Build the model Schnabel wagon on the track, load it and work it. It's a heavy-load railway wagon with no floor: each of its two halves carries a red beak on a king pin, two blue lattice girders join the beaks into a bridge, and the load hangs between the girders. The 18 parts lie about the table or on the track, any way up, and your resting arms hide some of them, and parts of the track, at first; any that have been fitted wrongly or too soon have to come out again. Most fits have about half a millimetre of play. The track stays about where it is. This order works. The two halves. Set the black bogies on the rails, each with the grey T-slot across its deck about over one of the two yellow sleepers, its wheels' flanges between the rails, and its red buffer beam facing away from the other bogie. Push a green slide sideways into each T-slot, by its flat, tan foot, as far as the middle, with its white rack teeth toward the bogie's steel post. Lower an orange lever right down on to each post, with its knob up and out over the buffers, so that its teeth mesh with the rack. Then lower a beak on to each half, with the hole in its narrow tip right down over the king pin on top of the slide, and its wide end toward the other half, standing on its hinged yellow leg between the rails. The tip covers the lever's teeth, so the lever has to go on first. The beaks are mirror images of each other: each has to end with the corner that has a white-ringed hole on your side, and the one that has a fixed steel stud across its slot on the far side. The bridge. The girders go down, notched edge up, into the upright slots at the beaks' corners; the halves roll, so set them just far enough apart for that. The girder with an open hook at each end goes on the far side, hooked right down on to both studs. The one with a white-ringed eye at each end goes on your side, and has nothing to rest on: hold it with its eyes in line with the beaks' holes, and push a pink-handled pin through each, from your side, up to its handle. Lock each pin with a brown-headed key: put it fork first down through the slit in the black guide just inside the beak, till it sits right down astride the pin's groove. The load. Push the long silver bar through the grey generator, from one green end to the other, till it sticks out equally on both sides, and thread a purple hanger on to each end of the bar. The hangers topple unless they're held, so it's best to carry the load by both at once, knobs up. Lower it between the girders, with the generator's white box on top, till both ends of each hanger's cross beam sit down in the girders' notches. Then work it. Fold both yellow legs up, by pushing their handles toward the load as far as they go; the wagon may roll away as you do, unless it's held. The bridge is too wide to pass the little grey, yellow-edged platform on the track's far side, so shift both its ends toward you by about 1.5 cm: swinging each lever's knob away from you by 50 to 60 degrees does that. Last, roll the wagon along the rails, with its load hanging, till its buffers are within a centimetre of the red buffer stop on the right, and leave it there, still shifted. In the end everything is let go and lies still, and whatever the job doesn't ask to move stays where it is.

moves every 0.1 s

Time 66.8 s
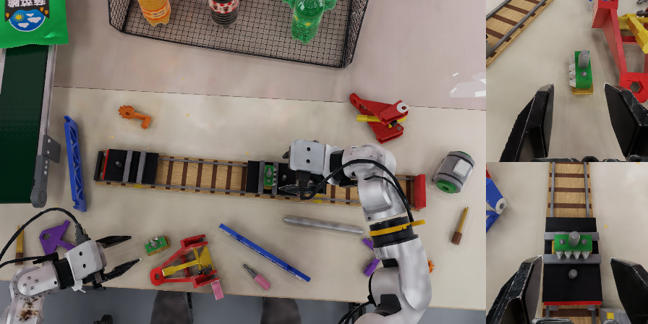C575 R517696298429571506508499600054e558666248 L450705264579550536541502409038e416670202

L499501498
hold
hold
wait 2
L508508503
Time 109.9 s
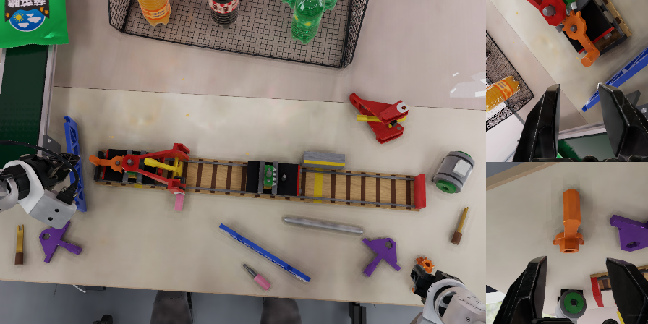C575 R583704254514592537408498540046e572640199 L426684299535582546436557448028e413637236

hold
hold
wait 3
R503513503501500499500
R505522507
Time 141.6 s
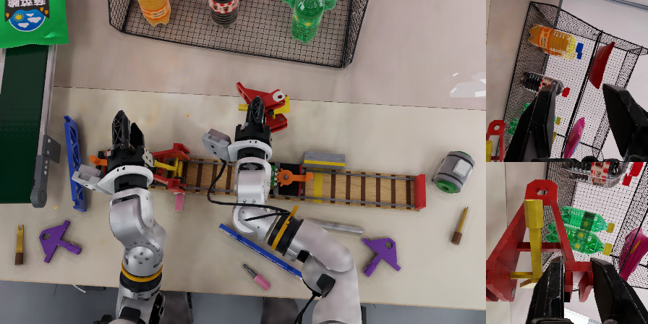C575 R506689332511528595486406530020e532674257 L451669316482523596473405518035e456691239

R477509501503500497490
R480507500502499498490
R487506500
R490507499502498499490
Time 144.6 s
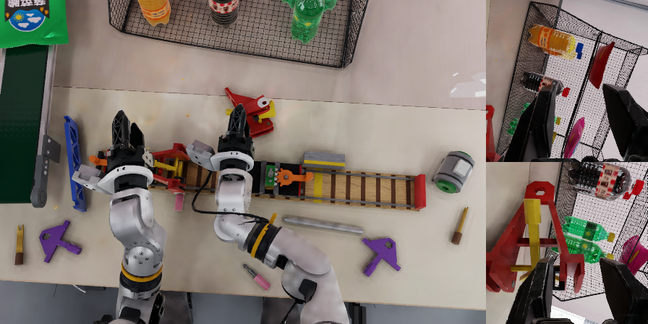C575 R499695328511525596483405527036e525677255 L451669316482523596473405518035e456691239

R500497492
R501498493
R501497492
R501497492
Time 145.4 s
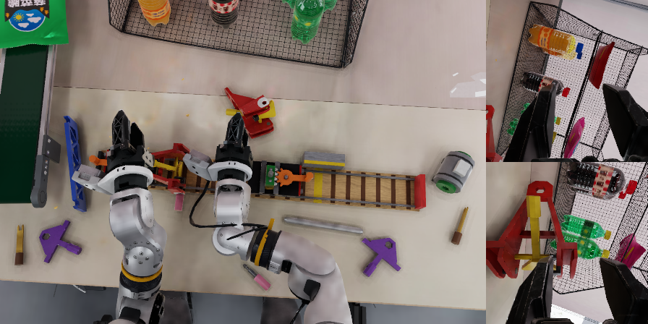C575 R498693324511526596483405527036e527677254 L451669316482523596473405518035e456691239

R502500500
R502500500
hold
R502500501
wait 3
R507493497499501504500
R513486495498501507500
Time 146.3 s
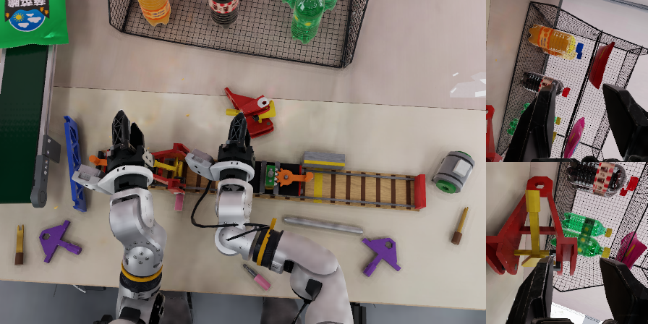C575 R500692323512526596485405528036e529677255 L451669316482523596473405518035e456691239

R520476490498500512500
R520471486497499516500
R527465482496499521500
R531465479494499525500
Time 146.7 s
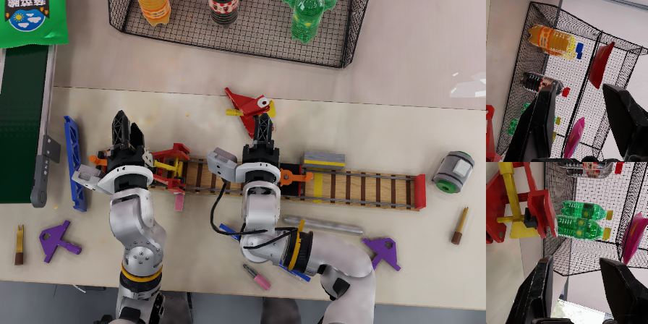C575 R511682319508531595502405531036e542674253 L451669316482523596473405518035e456691239

R538467476493500529500e540501478
R539471475493499531500e537506470
R544476476494500532500
R547478477495500532500
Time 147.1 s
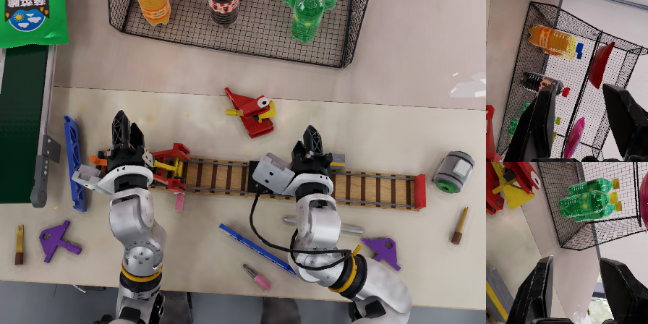C575 R528676310498542591536415539036e555676242 L451669316482523596473405518035e456691239

R542487479496499530500
R539493481497499527500
R531497485499499522500
R525499488499499518500
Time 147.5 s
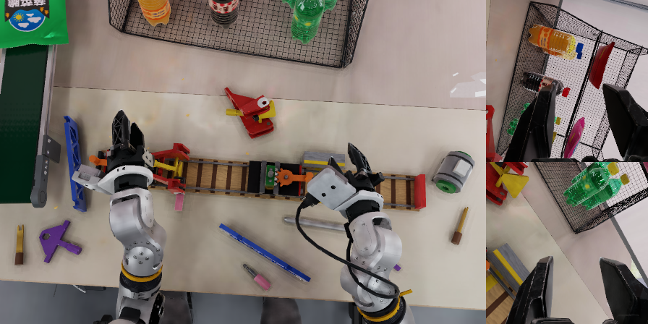C575 R541675303487543589560432542036e559681227 L451669316482523596473405518035e456691239

R518502492499499513500
R513504493499499509500
R505503496499499505500
R501502497499499503500
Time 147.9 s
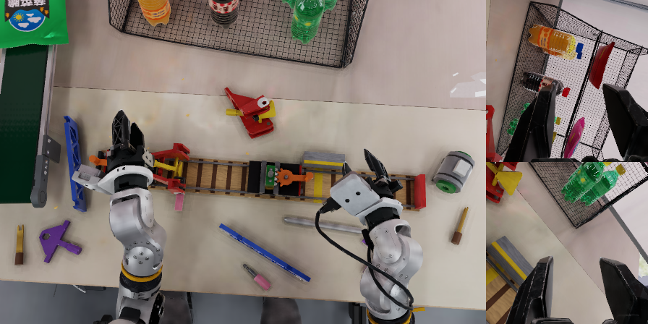C575 R546676301484542589567438541036e558683223 L451669316482523596473405518035e456691239

R498502498
R497502499
R497503499
R497503499
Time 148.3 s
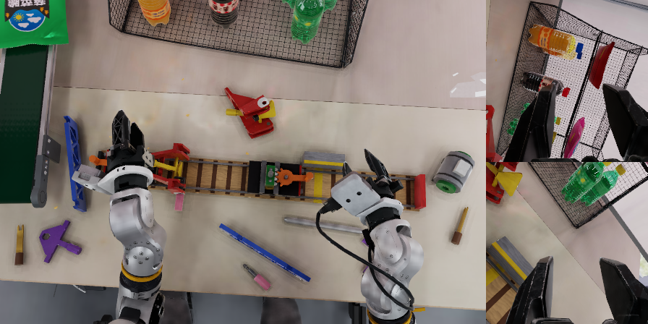C575 R546676301483542589567438541036e558683223 L451669316482523596473405518035e456691239

R497502499
R498502499
hold
hold
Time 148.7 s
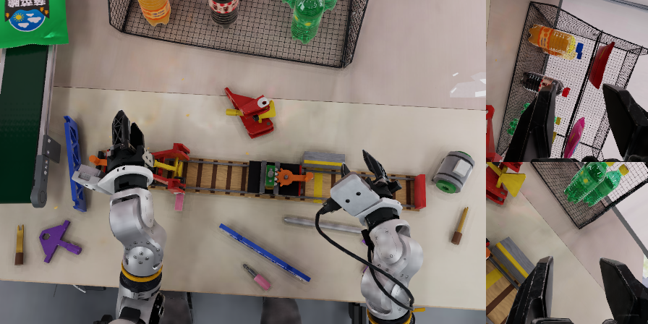C575 R546676301482543589567439542036e558683222 L451669316482523596473405518035e456691239

hold
hold
L500495500
L500490500
L500488500
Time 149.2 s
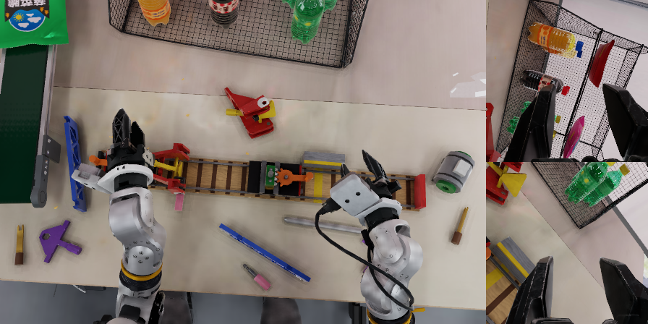C575 R546677301482543589567439543036e558683222 L452668316483523596473405518035e456690240

L499489499
L498494499
L498496499
L498498500
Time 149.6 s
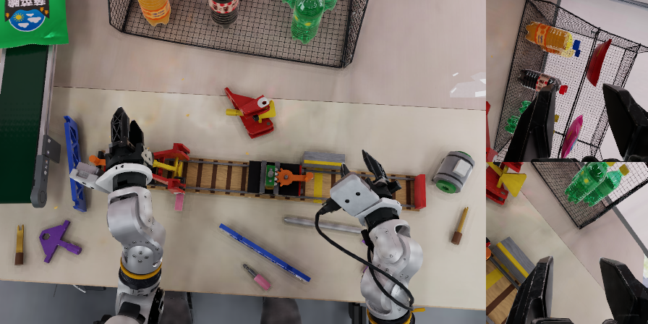C575 R546677301482543589567439543036e558683222 L452666315483523596473405518035e456690241

L498498500
L498498500
L499498500
L499498500
hold
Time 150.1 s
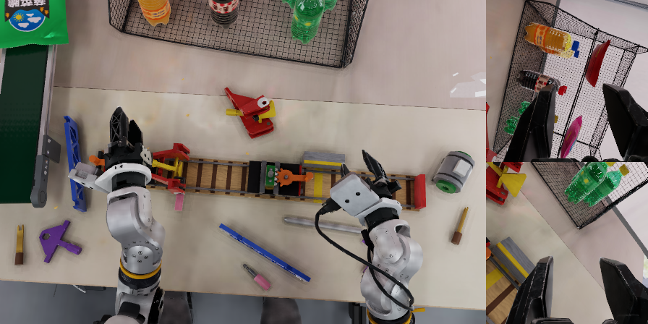C575 R546677301482543589567439543036e558683222 L452666315482523596473405518035e456690242

hold
L508498503501502499500e501498503
L529495511502509498500e502495508
L556493519503517496500e504491515
L580496522502524496500e505487520
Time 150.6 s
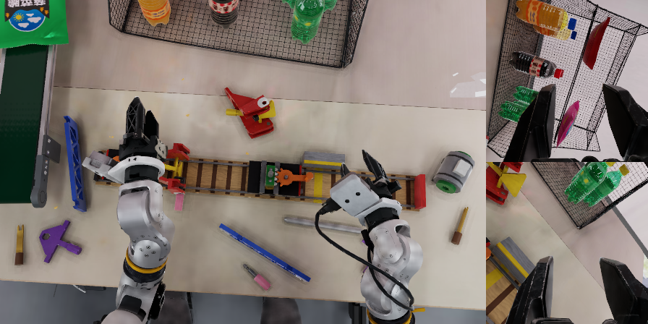C575 R546677301482543589567439543036e558683222 L463662319494519598473405517035e457687245

L590501518500526498500e506484522
L588508512498524500500e506483521
L576514507496520502500e506483519
L556517504495513504500e505485515
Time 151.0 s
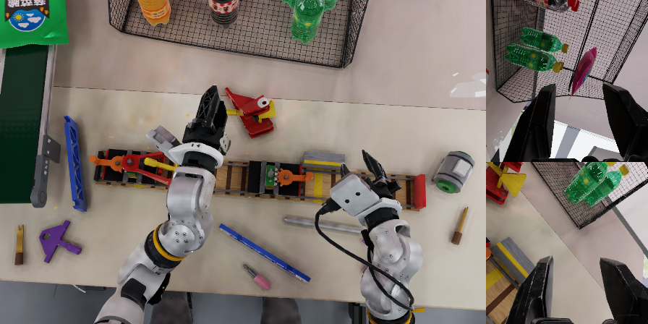C575 R546677301482543589567439543036e558683222 L492662323521519596480405523035e459682253

L535516502496508503500e503490510
L516510501497503502500e502495504
L504505501
hold
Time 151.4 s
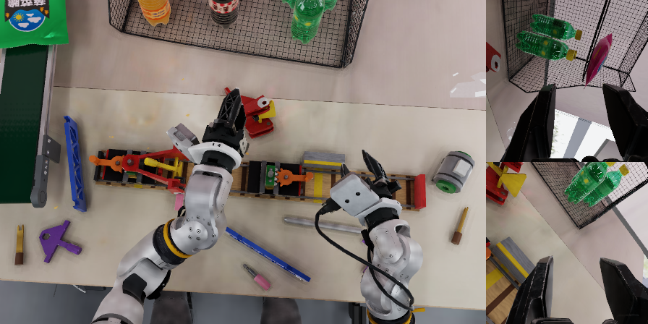C575 R546677301482543589567439543036e558683222 L498666323525522594484405527035e459680255

hold
hold
hold
L499509501
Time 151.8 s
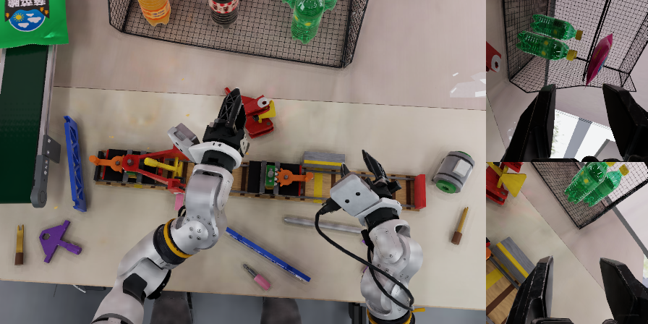C575 R546677301482543589567439543036e558683222 L498666323525523594484405527035e459679255

L499518501
L500532500
L501539500e507520476
L502543500e509520473
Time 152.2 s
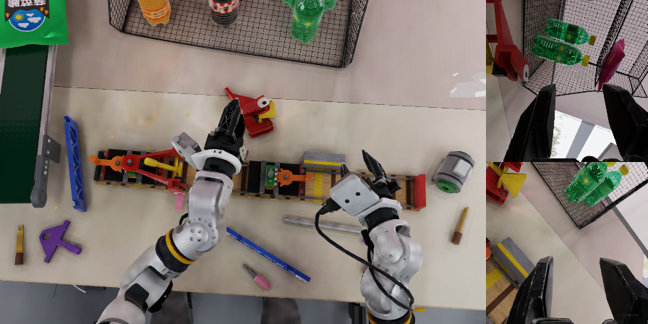C575 R546677301482543589567439543036e558683222 L498678323524524594483406529035e460685249

L500540501
L499533502503500501500
L502530500
L504523499
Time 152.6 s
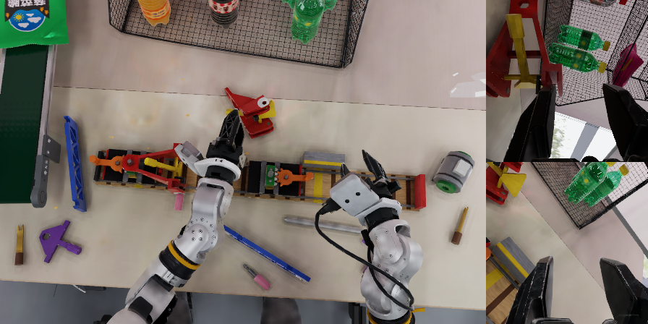C575 R546677301482543589567439543036e558683222 L497689324523522595484405526035e461688243

L503518499e506504491
L503510498e506503493
L501504499
hold
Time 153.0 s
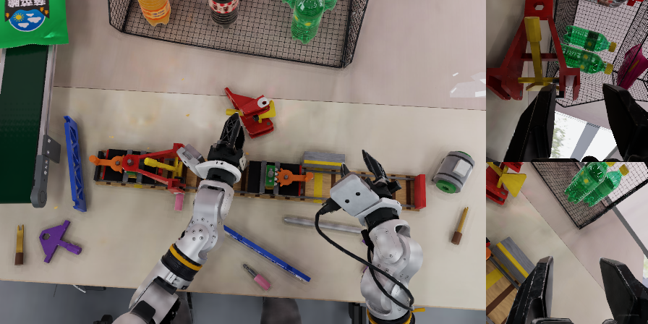C575 R546677301482543589567439543036e558683222 L497693324524523594483405527035e462689241

L502500499
L502500498
L502500498
L502500498
L502499499
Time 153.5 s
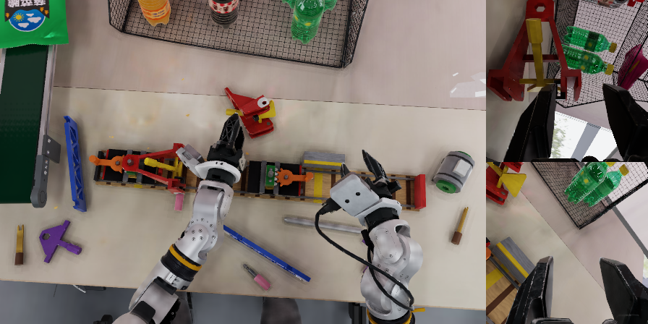C575 R546677301482543589567439543036e558683222 L497694324524522595483405527035e462689241

L502499499
hold
hold
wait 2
L504505509
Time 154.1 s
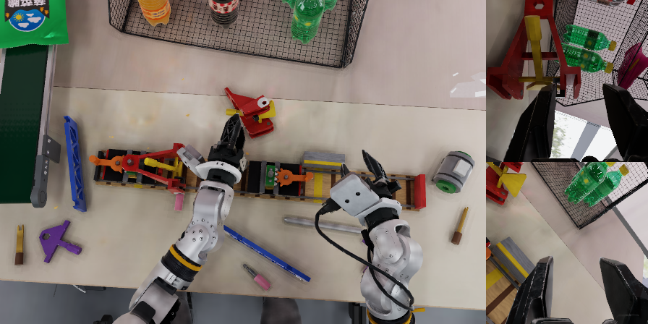C575 R546677301482543589567439543036e558683222 L498693323524522594484405526035e462689241

L508510517
L507512514
L502511511
L501506509
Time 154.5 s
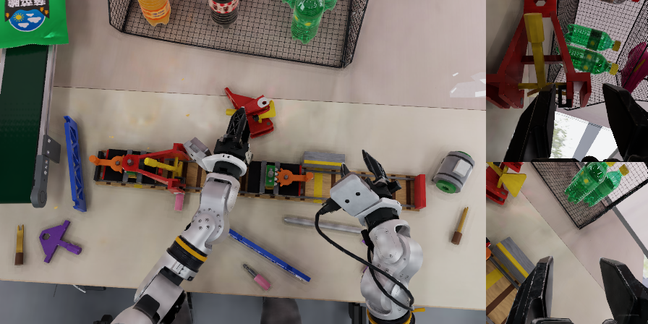C575 R546677301482543589567439543036e558683222 L500696327524522595484405526035e465687245

L502504511
L502504511
L500504508
L500503504
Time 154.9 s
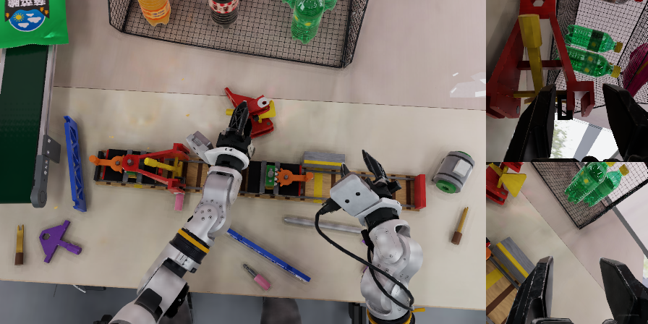C575 R546677301482543589567439543036e558683222 L501697331524522595484405526035e466685247

L500501502499501499464
L500500502499500499464
L500500501499500499479
L500501501499500499481
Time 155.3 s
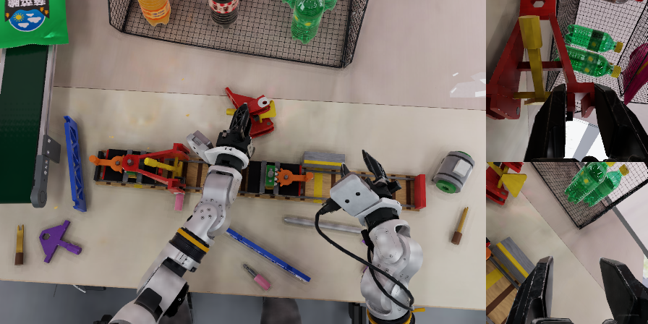C575 R546677301482543589567439543036e558683222 L501697331525522594484405526019e466685248

L499501501499500500481
L499501501499500500481
L499488500
L499476500
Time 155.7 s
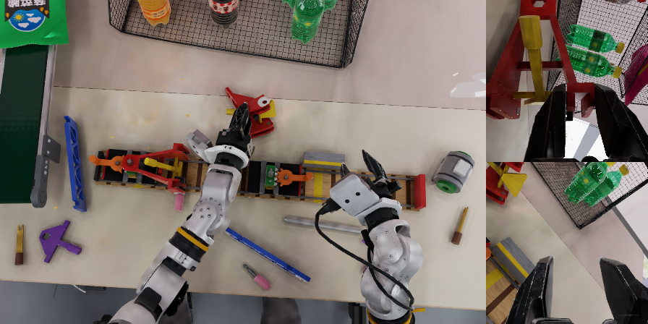C575 R546677301482543589567439543036e558683222 L501696331525524594484406529019e466684248

L500478499
L501482500504500500490e505500498
L502490501503500501490e506501497
L500492502503500501490
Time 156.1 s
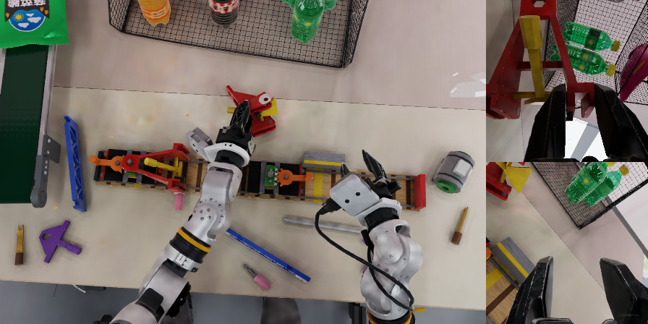C575 R546677301482543589567439543036e558683222 L501692331525525594483406529019e467685248

L498494502
L500494501
L501495500
L501495500
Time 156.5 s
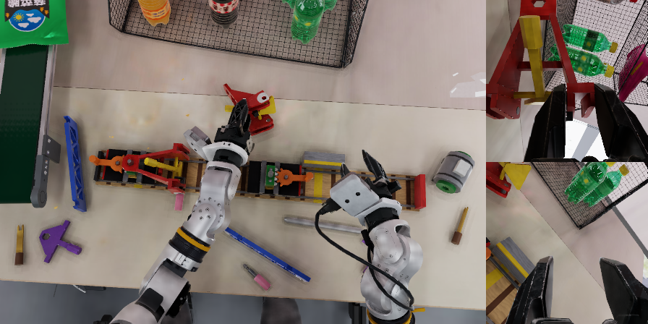C575 R546677301482543589567439543036e558683222 L500691331524524594484405528019e467685248

L501496500
L501498500
hold
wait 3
L500491497502504502490
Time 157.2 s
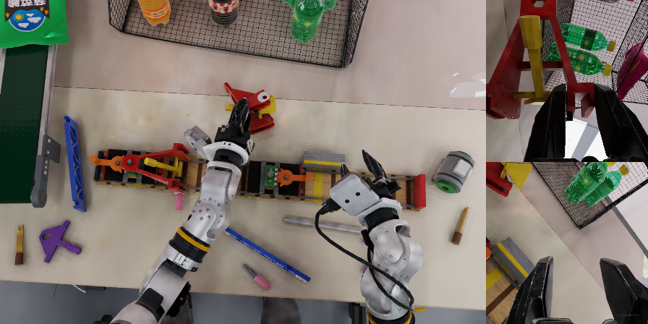C575 R546677301482543589567439543036e558683222 L501690331525523594484405527019e466685248

L500482495505507505490
L500478490509513510490
L500481486511517514490
L501483482514523518490e474507493
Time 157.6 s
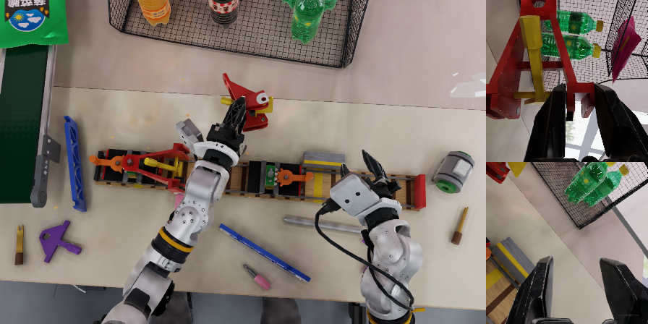C575 R546677301482543589567439543036e558683222 L500684329534516592497402519019e460686248

L501485479515525520490e472504494
L499487479517527521490
L494488480518526522490
L497491479516527520490
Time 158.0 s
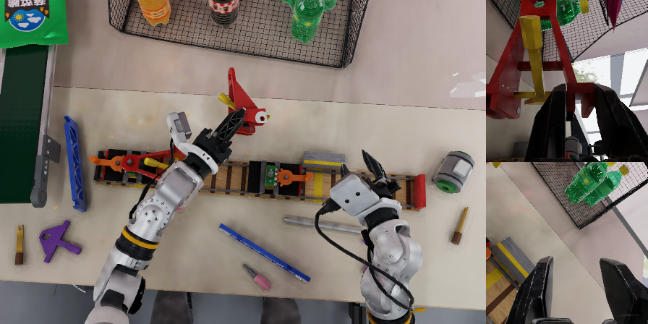C575 R546677301482543589567439543036e558683222 L499679321562511578530405490019e447684248

L500491477516527519490e475486506
L499493478516527518490e480484508
L493495481516525519490
L487498485516523521490
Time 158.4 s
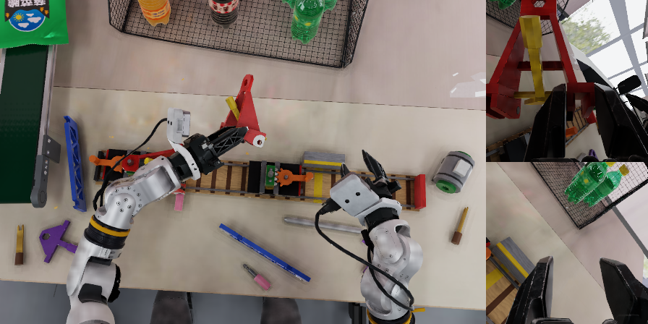C575 R546677301482543589567439543036e558683222 L500677313582514555543420457019e438678251

L489498484516524520490
L492500482516525519490
L490502483516524519490
L490503484516523519490
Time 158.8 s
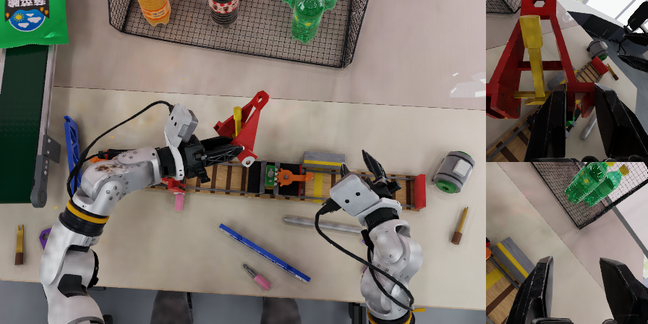C575 R546677301482543589567439543036e558683222 L498677305591528529540444427019e432668255

L489504485516523520490
L490504485517523519490
L490505485518523519490
L490508486519524519490
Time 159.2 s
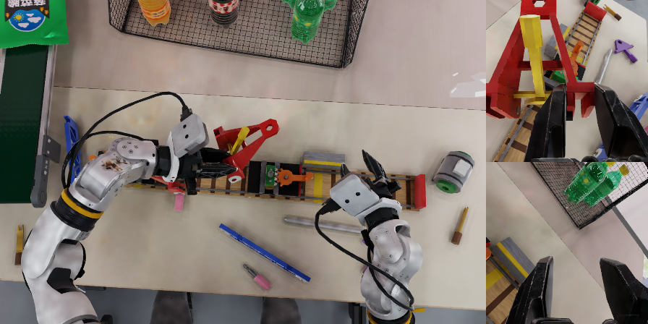C575 R546677301482543589567439543036e558683222 L496681297588548507524470408019e431660258

L490510487519524519490
L491515490518521517490
L492517492516519515490
L493519496513514511490
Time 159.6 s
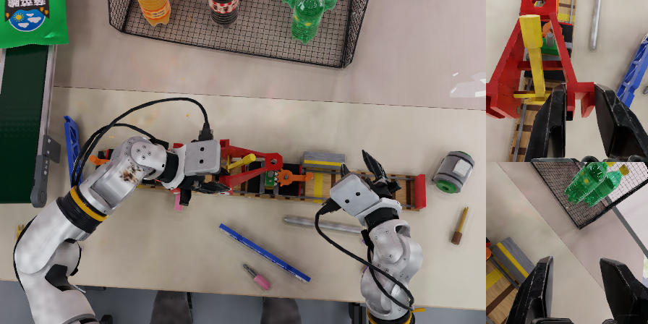C575 R546677301482543589567439543036e558683222 L494688291575566493499491400019e431656259

L494520499511510508490
L496517503508505503490
L498513505505501500490
L499504508503498498490
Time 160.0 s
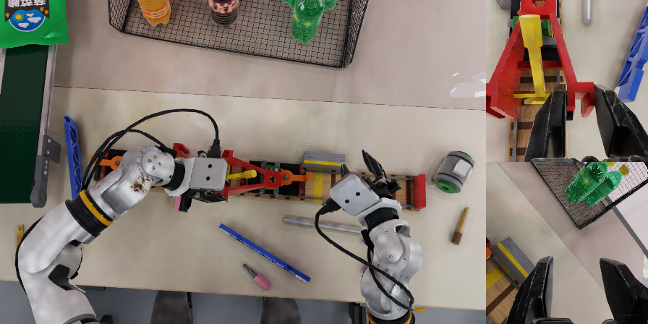C575 R546677301482543589567439543036e558683222 L493695288569572490489498401019e431658259

L498498510502497497490
L497497510501496498490
L496496509501495498490
L496496509501495498490
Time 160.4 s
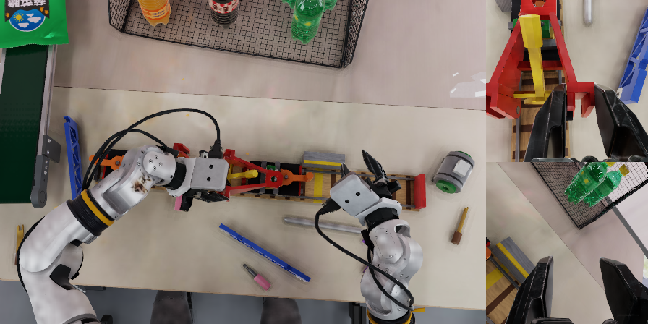C575 R546677301482543589567439543036e558683222 L493696289569571490488499401019e431658259

L496496509501495498490
L497496508501496498490
L498497506501497498490
L500497503
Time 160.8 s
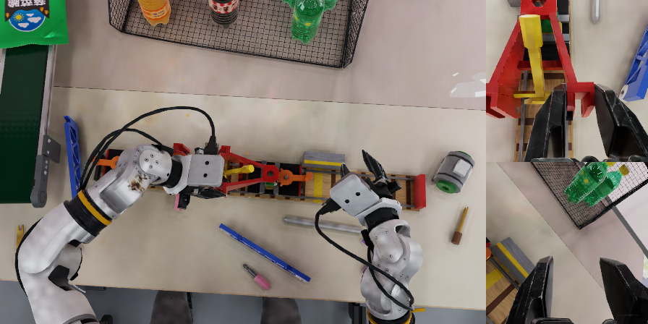C575 R546677301482543589567439543036e558683222 L492696291570571494492499400019e431658259

L501497502
L502497501
L501498500
L501498499
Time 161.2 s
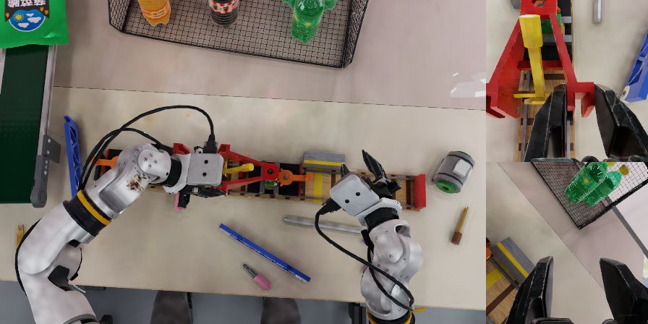C575 R546677301482543589567439543036e558683222 L492695291571570494492500400019e431658259

hold
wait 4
L501501501500500501490
L502501502500500502490
L501502502
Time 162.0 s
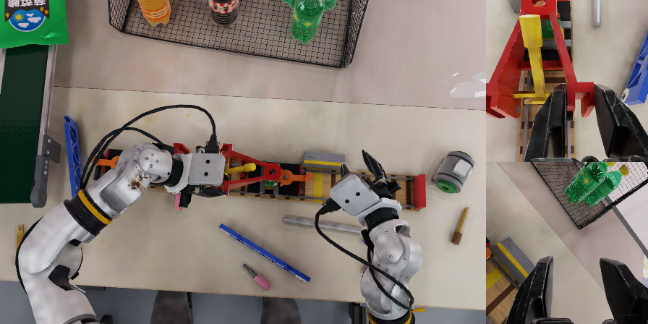C575 R546677301482543589567439543036e558683222 L493694291571570494491500400019e431658259

L499503501
L499503500
L499503500
L499503500
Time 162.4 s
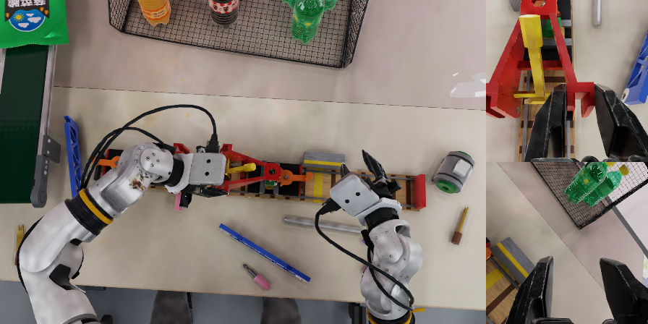C575 R546677301482543589567439543036e558683222 L493695291570571494492499400019e431658259

hold
hold
L500502501
L500504501
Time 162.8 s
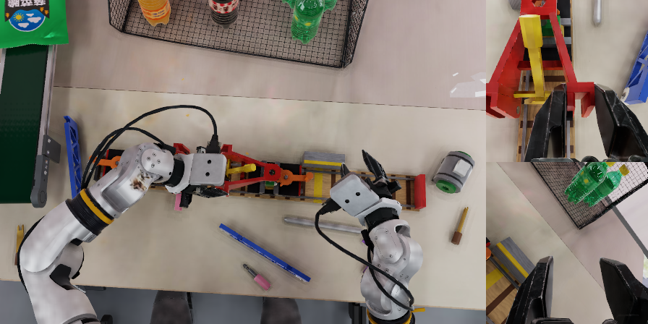C575 R546677301482543589567439543036e558683222 L493696291570571494492499400019e431658259

L499505501
L499506500
L499508499
L500509499
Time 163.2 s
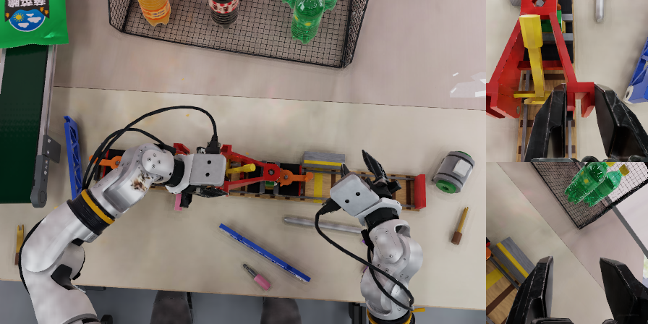C575 R546677301482543589567439543036e558683222 L493697291570571494492500400019e432659259

L500507499
L500508500
L500509500
L500508499
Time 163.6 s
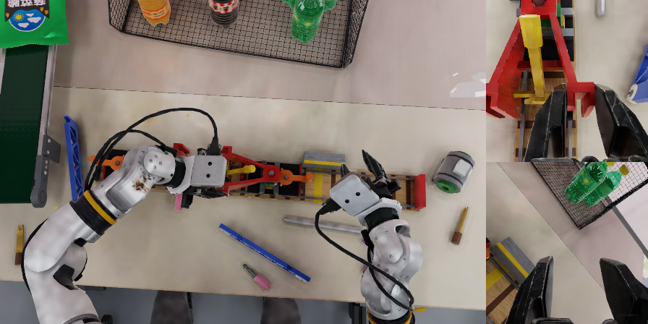C575 R546677301482543589567439543036e558683222 L493700291570571494492500400019e432660259

L500504499
L500502499
hold
hold
hold
